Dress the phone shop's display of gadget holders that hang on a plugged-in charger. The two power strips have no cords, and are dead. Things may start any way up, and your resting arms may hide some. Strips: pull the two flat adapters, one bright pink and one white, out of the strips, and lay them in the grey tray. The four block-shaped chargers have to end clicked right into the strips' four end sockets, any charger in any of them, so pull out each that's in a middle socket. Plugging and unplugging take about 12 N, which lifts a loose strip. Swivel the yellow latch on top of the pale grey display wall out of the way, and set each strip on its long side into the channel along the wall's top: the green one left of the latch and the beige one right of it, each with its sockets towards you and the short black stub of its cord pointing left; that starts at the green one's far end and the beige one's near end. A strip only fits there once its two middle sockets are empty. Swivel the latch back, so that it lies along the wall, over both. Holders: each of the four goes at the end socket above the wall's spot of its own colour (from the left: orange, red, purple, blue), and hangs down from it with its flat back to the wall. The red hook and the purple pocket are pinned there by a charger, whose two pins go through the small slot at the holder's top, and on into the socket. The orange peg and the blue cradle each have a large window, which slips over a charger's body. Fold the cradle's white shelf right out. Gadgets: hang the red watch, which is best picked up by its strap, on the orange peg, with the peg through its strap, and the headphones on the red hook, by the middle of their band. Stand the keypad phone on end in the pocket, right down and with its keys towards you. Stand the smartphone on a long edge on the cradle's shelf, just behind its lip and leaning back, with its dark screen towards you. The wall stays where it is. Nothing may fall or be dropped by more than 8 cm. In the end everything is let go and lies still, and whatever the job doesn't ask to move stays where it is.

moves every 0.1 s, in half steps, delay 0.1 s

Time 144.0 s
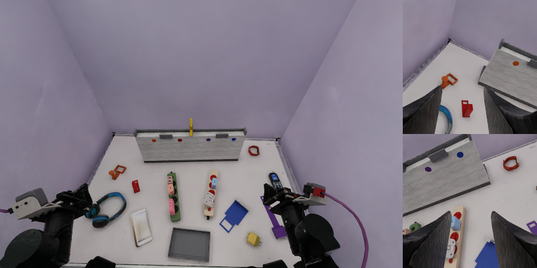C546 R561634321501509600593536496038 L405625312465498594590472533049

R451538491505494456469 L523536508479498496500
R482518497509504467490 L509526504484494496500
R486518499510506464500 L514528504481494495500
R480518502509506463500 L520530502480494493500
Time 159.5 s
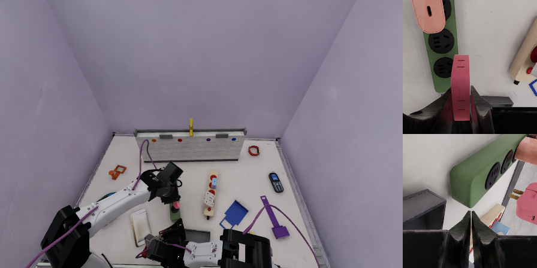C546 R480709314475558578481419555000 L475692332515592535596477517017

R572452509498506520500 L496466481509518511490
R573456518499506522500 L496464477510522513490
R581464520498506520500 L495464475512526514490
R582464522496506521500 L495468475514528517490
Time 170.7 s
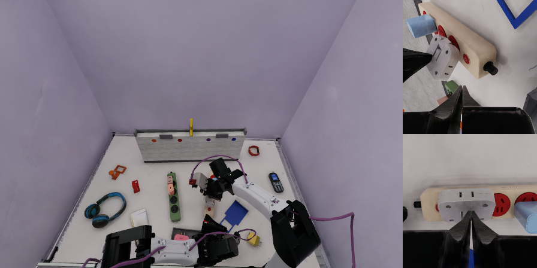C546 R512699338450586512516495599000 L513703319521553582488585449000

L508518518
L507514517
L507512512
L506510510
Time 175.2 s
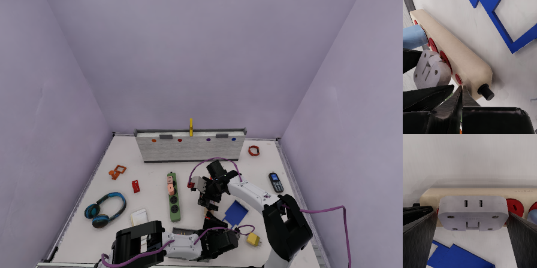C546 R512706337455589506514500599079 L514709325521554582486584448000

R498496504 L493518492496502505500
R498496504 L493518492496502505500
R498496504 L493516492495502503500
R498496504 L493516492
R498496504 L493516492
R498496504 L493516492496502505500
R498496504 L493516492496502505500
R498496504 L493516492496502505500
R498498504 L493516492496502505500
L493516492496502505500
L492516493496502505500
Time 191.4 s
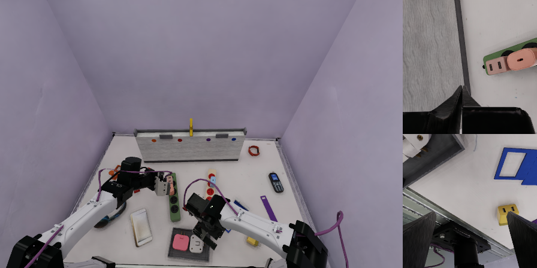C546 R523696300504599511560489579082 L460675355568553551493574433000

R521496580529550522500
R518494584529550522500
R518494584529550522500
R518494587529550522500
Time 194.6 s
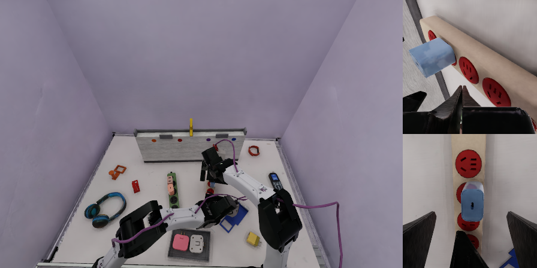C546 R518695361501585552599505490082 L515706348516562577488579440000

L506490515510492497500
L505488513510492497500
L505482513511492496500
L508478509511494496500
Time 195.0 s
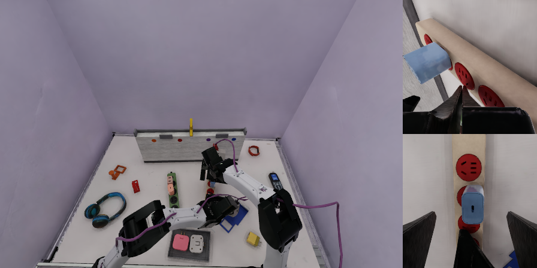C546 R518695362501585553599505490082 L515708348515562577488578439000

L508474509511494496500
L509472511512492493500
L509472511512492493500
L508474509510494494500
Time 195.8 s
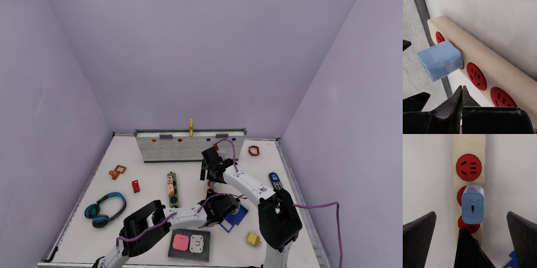C546 R518695362501585553599505490082 L516705350513558581491582443000

hold
hold
R503508501496500498469 L505510509499502503500
R502516503495502496469 L508518518499504505500
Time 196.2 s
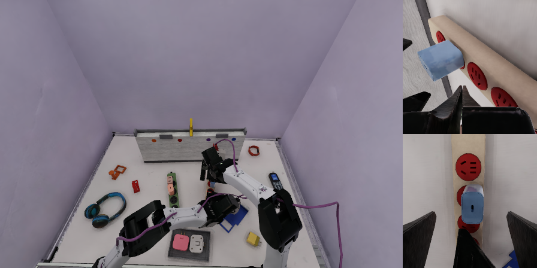C546 R518695362501585553599505490078 L516705351513557581491582443000

R500528504493502495477 L507522519499504505500
R499538503492500493500 L503520510499506505500
R503544501492500493500 L497516506498506504500
R503540498492500493500 L497512506
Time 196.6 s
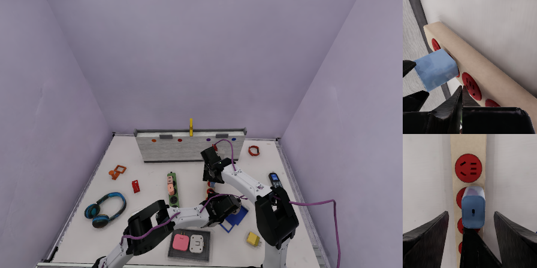C546 R518698362503586550599503489052 L517708351513558581490582443000

R503528501495500496500 L496512505498504504500
R501520502 L492520502494504506500
R501516502 L488528500493504508500
R501516502 L489530497491504508500
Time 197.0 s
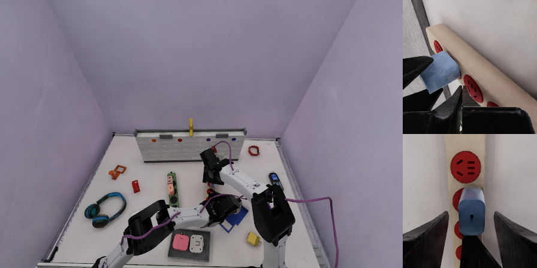C546 R518702362504588548599501489052 L518708352514557581491582444000

R501518502498500497500 L489532497489506509500
R501520502 L488532495489506509500
R501520502 L488528495489506509500
R502514503 L488526495491506508500
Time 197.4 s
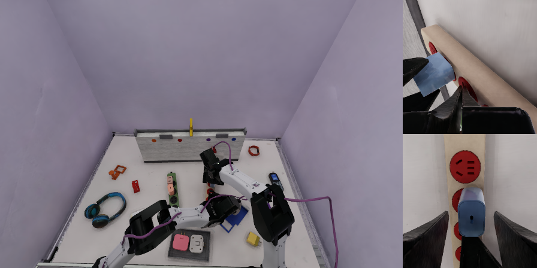C546 R518703362505588547599500489052 L518709352514558581490582443000

R500508504 L488526495491506508500
R500508504 L488526495491506508500
R500508504 L488526495491506508500
R500508504 L488526495491506508500
R500504504 L488526495491504508500
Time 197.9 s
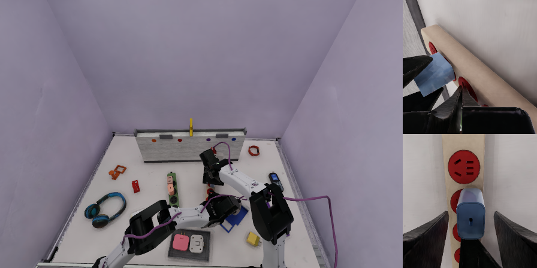C546 R518704361505588547599500489052 L518709352514558581490582443000

R500500504 L486524496491504508500
R500498504 L488524495491502505500
L488524495491502505500
L488522495491502505500
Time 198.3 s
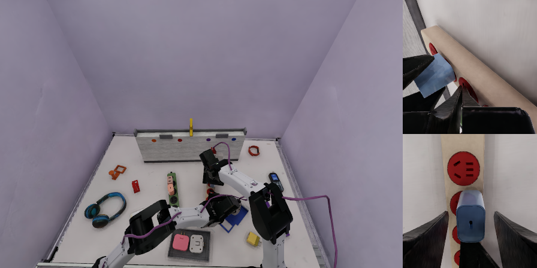C546 R518704362506588547599499489052 L518709352514558580488581443000

L487522494491502505500
L487522494491502505500
L487522494491500505500
R499500498500500500460 L485536490488502507500
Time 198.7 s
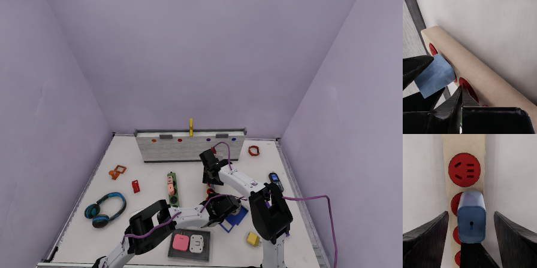C546 R518704362506588547599500489052 L518709352514558580487581443000

R499500498500500500460 L482548485484502509500
R499500498500500500460 L479560480481502511500
R500500500500500500473 L477570476477504513500
R500500500498500501473 L475574473476504514500
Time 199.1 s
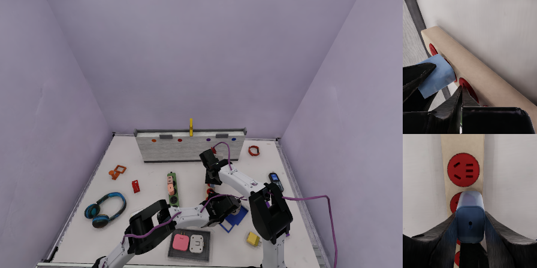C546 R518704362506588547599499489027 L518709352514558580487581443000

R500500500500500500473 L474580471473504513500
L473584469473504513500
L471590466471504514500
L470594464470504515500
L469600462468506516500
L467604459466506517500
L467604459466506517500
L467604459466506517500
L467604459466506517500
L467604459466506517500
L467604459466506517500
L467604459466506517500
L467604459466506517500
L467604459466506517500
L468604461466506517500
L467604459466506517500
R494486506504500502490 L467604459466506517500
R488472511508500507490 L467604459466506517500
R486462515511498507490 L467604459466506517500
R481452520515498510490 L467604459466506517500
R481444523516498512490 L467604459466506517500
R477438525519498512490 L467604459466506517500
R475430528520498514490 L467604459466506517500
R471424530522498515490 L467604459466506517500
R471420530523498517490 L467604459466506517500
R471416533523498517490 L467604459466506517500
R469412527523498517490 L467604459466506517500
R469410522523498517490 L467604459466506517500
R469406518523498517490 L468604461466506517500
R469402514523498517490 L467604459466506517500
R468400509523498517490 L467604459466506517500
R468400509523498517490 L467604459466506517500
R468400509523498517490 L467604459466506517500
R468400509523498517490 L467604459466506517500
R468400509523498517490 L467604459466506517500
R468402509523496517490 L467604459466506517500
R471406510522496518490 L467604459466506517500
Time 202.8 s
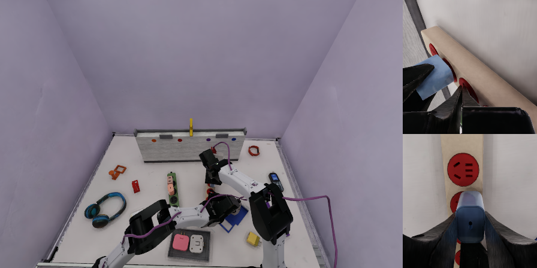C546 R518701362505587550599500489027 L518709352514558580487581443000

R480444509514498513490 L467604459466506517500
R505520504 L467604459466506517500
R520580495482502489490 L467604459466506517500
R523588491479502487490 L467604459466506517500
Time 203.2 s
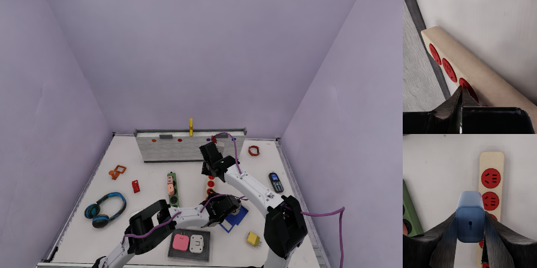C546 R511681365494577564599514492027 L518709352514558580487581443000

R519574489481500488490 L467604459466506517500
R517550490488500491490 L467604459466506517500
R512522493493500495490 L467604459466506517500
R507502496 L467604459466506517500
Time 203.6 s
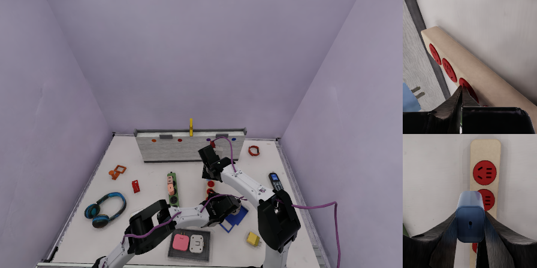C546 R513691364498582557599509491027 L518709352514558580487581443000

R502496499 L467604459466506517500
R502496499 L467604459466506517500
R502496499 L468604461466506517500
R500494500 L467604459466506517500
R500494500 L467604459466506517500
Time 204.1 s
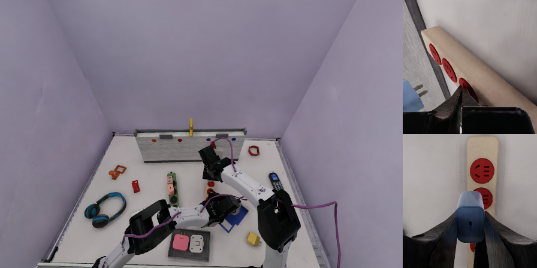C546 R514692363499583556599508491027 L518709352514558580487581443000

R498494501 L467604459466506517500
R499494503 L467604459466506517500
R498492504 L467604459466506517500
R498492504 L467604459466506517500
R498492504 L467604459466506517500
R498494504 L467604459466506517500
R501496509500500500490 L474576471475502512500
R504498514499500498490 L478548482484498505500
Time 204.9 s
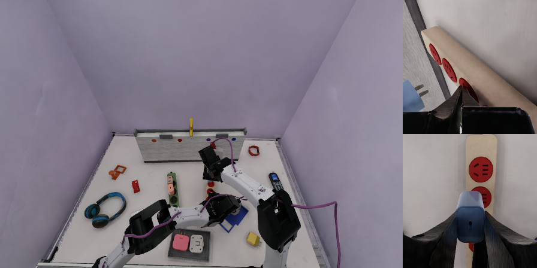C546 R514692363499583556599507491027 L518709352514558580487581443000

R504498514 L480548481484498505500
R512510525494502497490 L486520492493496500500
R521526532487502494490 L489494502500494496500
R518526527487502494490 L489494502500494496500
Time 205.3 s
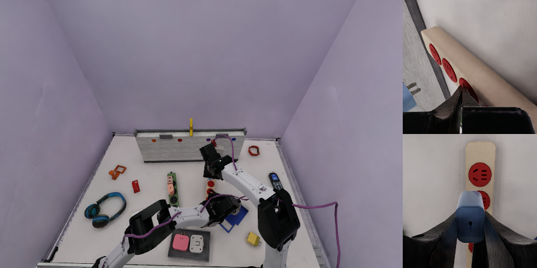C546 R515691365499583556599507491027 L518709352514558580487581443000

R522532526483500491490 L488494500500494496500
R522532522481500490490 L490496499500494496500
R516532523484498493490 L489488493500494496500
R512538516487498494490 L489480488500494496500
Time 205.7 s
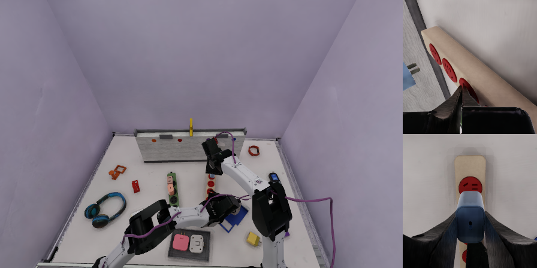C546 R518694371503586551599504489027 L518709352514558580488581443000

R512538500490498494490 L483470471495492491500
R505530497491500496490 L480458454490490487500
R499520498 L478450430482486480500
R499514498 L481442414478484474500
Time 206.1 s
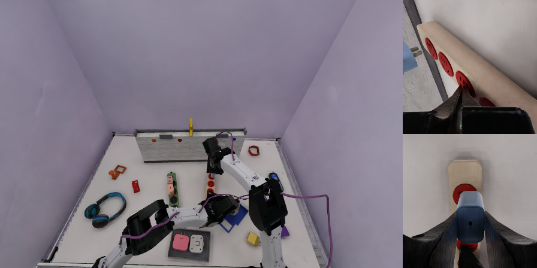C546 R520697373504588547599501489027 L515709350513561578491579440000

R499512498 L486438409474480467500
R497510499 L490436411473478460500
R498508501 L490436423471474457500
R500508500 L485444430468472456500
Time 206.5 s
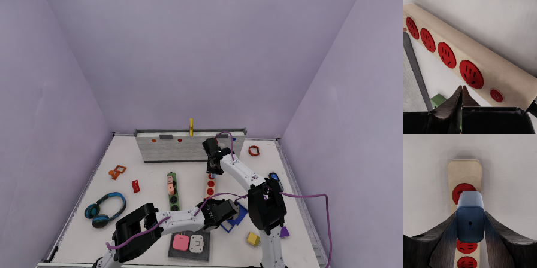C546 R520698372505589546599501489027 L512706338515571569503570428000

L486448436466472457500
L487450441466474457500
L487450445466474457500
L486448452466474457500
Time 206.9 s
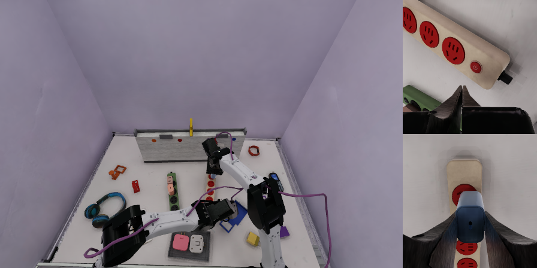C546 R520699372505589545599500489027 L510704329520580557522553418000

L487446461468472456500
L489446465467472454500
L489446465467474454500
L492446466465474455500
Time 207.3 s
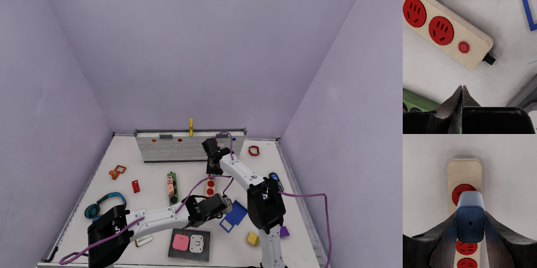C546 R520699372505589545599500489027 L506701323527585545539533414000

L493446465466474457500
L496446465466476457500
L495448464466476457500
L495448464465476455500
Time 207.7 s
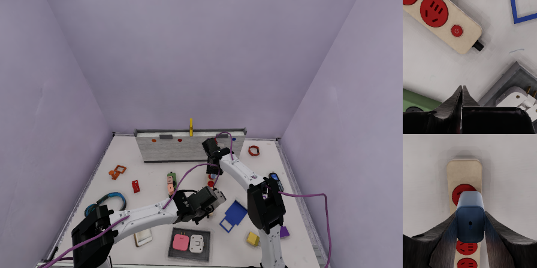C546 R520699372505589545599500489027 L502698319536588533554509416000

L497446467467476454500
L501444469467476454500
L506442474469478453500
L509440479470478452500
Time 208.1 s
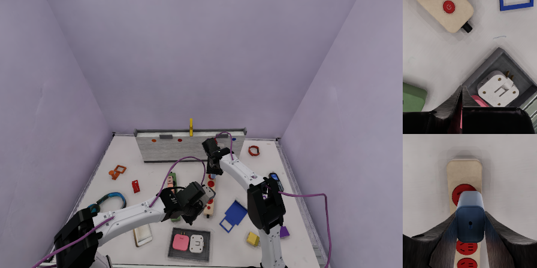C546 R520699372505589545599500489027 L498696314545587520564484425000

L509440483471478450500
L509438488471478450500
L510436494471478450500
L512436500472480451500
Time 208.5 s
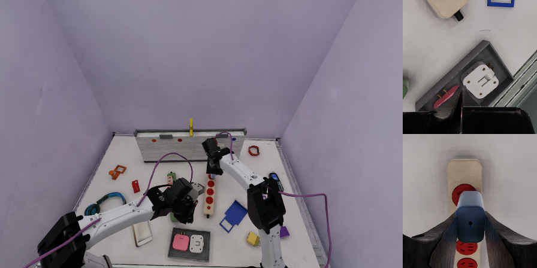C546 R520699372505589545599500489027 L495694311557581511568461439000

L511438507475482452500
L513440511477484456500
L514442513484488461500
L517444513489492465500
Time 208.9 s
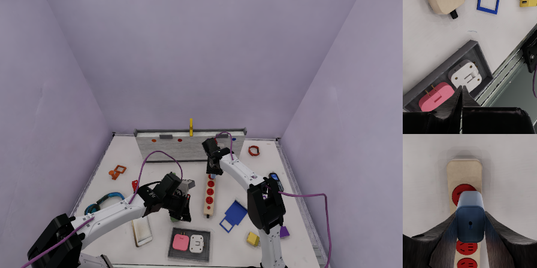C546 R520699372505589545599500489027 L493691312568573506567441456000

L515446514494494469500
L513448515495494471500
L511452515497494474500
L510456513499494478500
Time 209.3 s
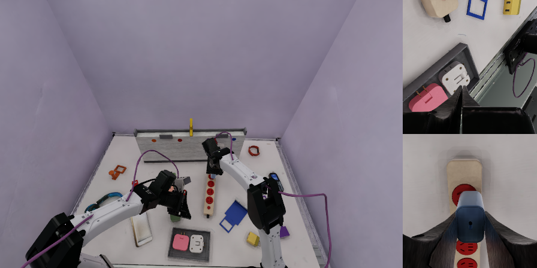C546 R520699372505589545599500489027 L492689314575566504563430466000

L512460509501498481500
L515464505505500485500
L515466505509502488500
L515468505510502490500
